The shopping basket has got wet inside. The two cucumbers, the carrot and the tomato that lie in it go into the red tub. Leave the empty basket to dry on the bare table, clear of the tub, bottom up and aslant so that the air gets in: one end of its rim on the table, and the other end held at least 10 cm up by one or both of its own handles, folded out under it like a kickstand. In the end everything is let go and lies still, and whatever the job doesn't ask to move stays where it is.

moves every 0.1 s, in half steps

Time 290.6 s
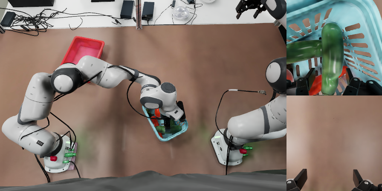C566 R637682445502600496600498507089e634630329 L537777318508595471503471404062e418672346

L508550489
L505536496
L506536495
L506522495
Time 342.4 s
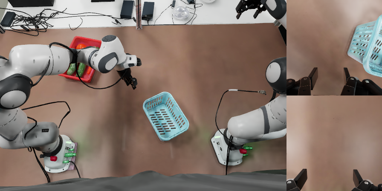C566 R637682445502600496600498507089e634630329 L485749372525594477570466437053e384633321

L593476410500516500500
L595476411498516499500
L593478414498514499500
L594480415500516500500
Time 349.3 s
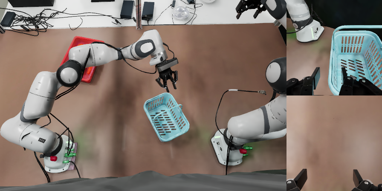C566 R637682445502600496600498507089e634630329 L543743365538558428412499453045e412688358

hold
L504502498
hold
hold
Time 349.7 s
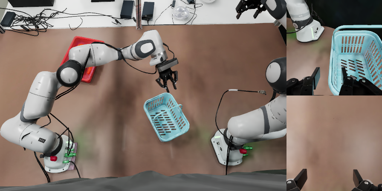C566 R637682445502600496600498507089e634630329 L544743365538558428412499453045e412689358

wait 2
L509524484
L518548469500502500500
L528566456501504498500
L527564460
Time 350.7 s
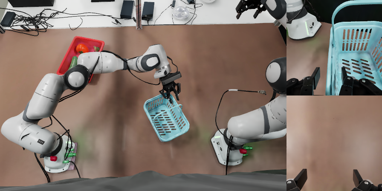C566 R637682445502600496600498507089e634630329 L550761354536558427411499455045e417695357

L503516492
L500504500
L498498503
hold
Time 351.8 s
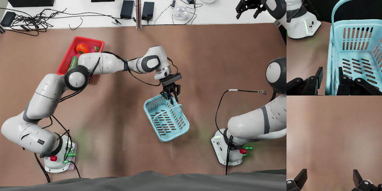C566 R637682445502600496600498507089e634630329 L550762353536558427411499455029e417696357

L499500502500500500466
L500500500500500500475
L500500500500500500484
L498466506496494505484
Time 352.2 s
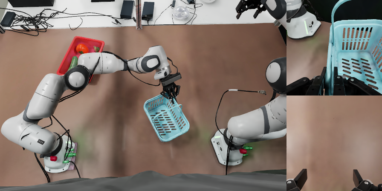C566 R637682445502600496600498507089e634630329 L550761354536558427411498455016e417695357

L495434511493488510484
L482442529482472524490
L472476539473460537490
L471506543468456536490
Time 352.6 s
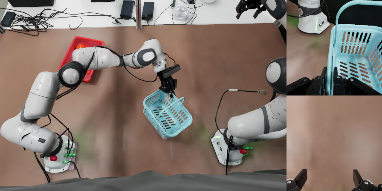C566 R637682445502600496600498507089e634630329 L546754361541556428427473438015e412689359

L477502538467458535490
L481490533465460534490
L480490535462460532490
L481496533459460529490
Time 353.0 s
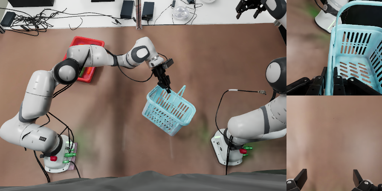C566 R637682445502600496600498507089e634630329 L541754369550548428459440432015e406688362

L480496530456462530490
L486492529456466530490
L489492529454466528490
L490494527451468526490
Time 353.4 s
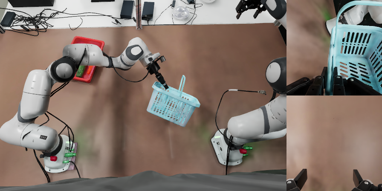C566 R637682445502600496600498507089e634630329 L538753375560536428492413451015e400689364

L488494526449468525490
L492494524448470527490
L496492522448472527490
L497492520447476525490
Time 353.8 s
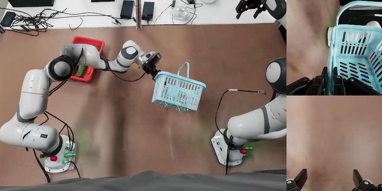C566 R637682445502600496600498507089e634630329 L536753380569522431520403488015e396690366

L498494523445476524490
L499492522445476524490
L501492518445478527490
L504492515445480527490
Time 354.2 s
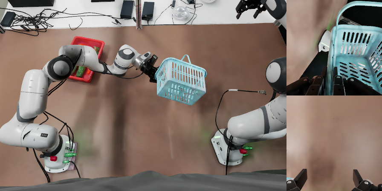C566 R637682445502600496600498507089e634630329 L535753384577510437538413532015e393692368

L505494516447482528490
L507494515446482530490
L508494513448482531490
L510492510448482531490
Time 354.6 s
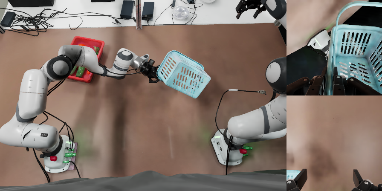C566 R637682445502600496600498507089e634630329 L537753386583505445548445568015e392691368

L511494508448482531490
L512494507446484530490
L512494507446484530490e510474490
L512512507455486521490e515490493
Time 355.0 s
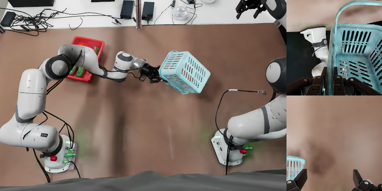C566 R637682445502600496600498507089e634630329 L539753388588504453547488588015e393688367

L514530505464488516490
L508542503479494505490
L502540507
L501524508
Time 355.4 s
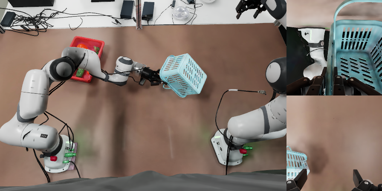C566 R637682445502600496600498507089e634630329 L540761388590502457543502590015e395692367

L503520502
L504508501
hold
L500498503
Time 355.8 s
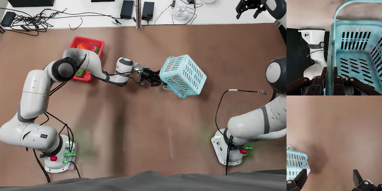C566 R637682445502600496600498507089e634630329 L540763388590502456544501590015e396694367

hold
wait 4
L500498500501500498532
L500498500500500500532
L500500500498500499532
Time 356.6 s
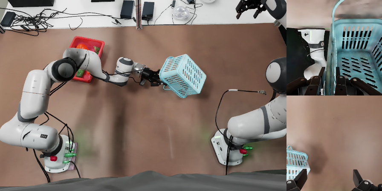C566 R637682445502600496600498507089e634630329 L540762388590501456544501590028e396694367

L500504500500500500524
L500506500500500500516
L500502500500500500507
L468500516
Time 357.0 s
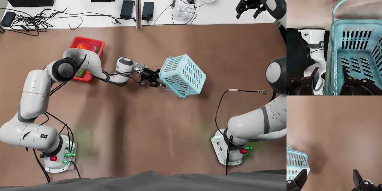C566 R637682445502600496600498507089e634630329 L540763388590501456544501590048e394694367

L435500532
L405496542
L403494538
L415486535
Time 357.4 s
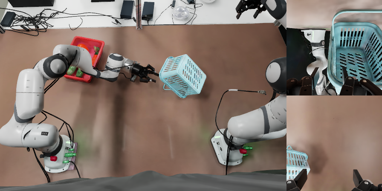C566 R637682445502600496600498507089e634630329 L522762397590501457543501590048e385690369

L418478534
L434470526
L451470516
L483484503
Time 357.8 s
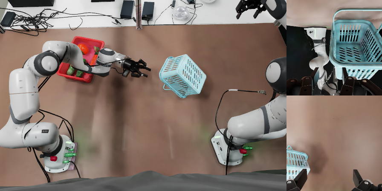C566 R637682445502600496600498507089e634630329 L510757403590501457543501590048e377685369

L500496497
L501504496
L498502499
L499500502
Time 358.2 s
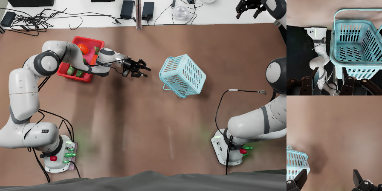C566 R637682445502600496600498507089e634630329 L510757403590501456544501590048e377684369

hold
hold
hold
hold
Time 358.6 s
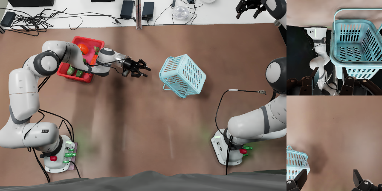C566 R637682445502600496600498507089e634630329 L510756403590501456544501590048e377684369

hold
hold
hold
hold
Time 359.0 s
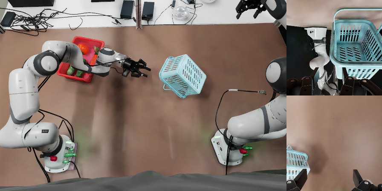C566 R637682445502600496600498507089e634630329 L510757403590501456544501590048e377684369

hold
hold
hold
hold
